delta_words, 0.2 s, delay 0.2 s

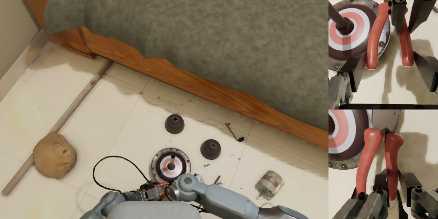R 52 1329 175, -18 98 6, 41 13 -90, 16. L 8 1325 182, 59 75 29, 30 13 -95, 63. Camera 1445, 2 91 40, 100 -2 0

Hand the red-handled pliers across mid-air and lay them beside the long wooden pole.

R away 1 tipaway 0 open 14 L down 1 near 1 tipaway 0 close 41
